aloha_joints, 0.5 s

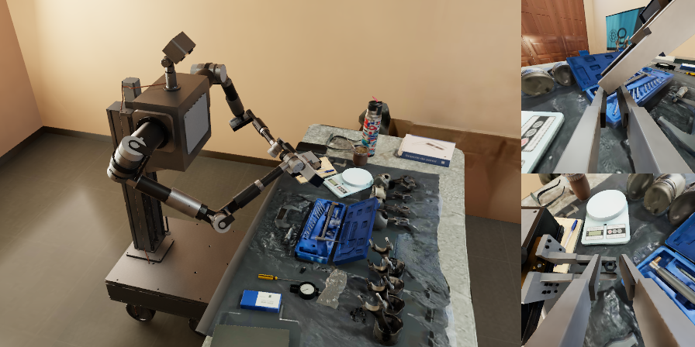R joints 148 -100 -130 -65 40 70 2, 643 146 128, 38 60 -70, 73 -66 -17, 19. L joints -95 -60 140 -109 24 12 -49, 637 153 110, 72 -67 -17, -68 -73 1, 10. Torso joints 465. Base. Head 0 43. Camera 857 -1541 1304, -22 79 -56, 96 27 0
[-1.666, -1.041, 2.449, -1.902, 0.427, 0.217, -0.858, 0.13, 2.586, -1.751, -2.261, -1.132, 0.706, 1.230, 0.038, 0.24, 0.465, 0.000, 0.000, 0.000, 0.000, 0.750]

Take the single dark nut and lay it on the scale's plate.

[-1.667, -1.041, 2.450, -1.903, 0.427, 0.217, -0.858, 0.08, 2.597, -1.751, -2.253, -1.136, 0.708, 1.249, 0.042, 0.27, 0.465, 0.000, 0.000, 0.001, 0.000, 0.748]
